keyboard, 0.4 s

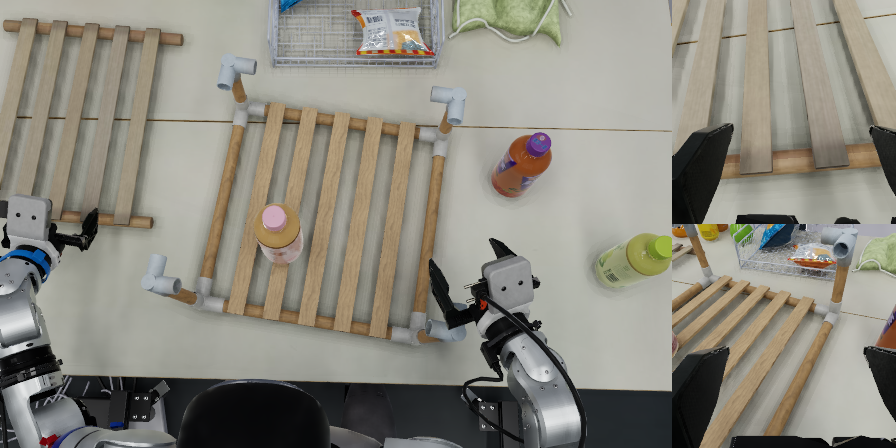R 159 771 171, -33 37 87, 94 7 33, 80. L -395 888 267, 10 55 83, 98 7 -16, 82. Camera 947, 0 96 26, 100 0 0

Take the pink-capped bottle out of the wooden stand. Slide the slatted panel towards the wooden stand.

R> a101 f6 w19 i4 q8 L> d17 r2 w44 k1 q4 l4 x36
